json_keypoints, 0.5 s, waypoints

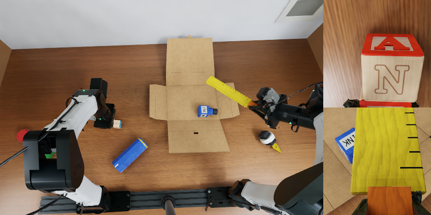R 301 -313 192, 52 59 -62, 76 -65 1, 20. L 315 241 31, 0 0 -100, 99 -11 0, 29. Camera 68 20 797, 37 -1 -93, -4 -100 -1
{"right": {"points": [238.1, -383.6, 265.6, 285.5, -299.5, 191.5, 315.6, -325.6, 192.0]}, "left": {"points": [315.5, 241.2, 151.4, 339.5, 238.5, 31.3, 290.3, 244.1, 31.6]}}

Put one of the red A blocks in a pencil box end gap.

{"right": {"points": [238.1, -383.4, 265.5, 287.0, -300.8, 191.4, 314.0, -324.1, 191.9]}, "left": {"points": [310.5, 285.0, 223.7, 337.2, 281.5, 104.7, 293.5, 289.7, 103.0]}}
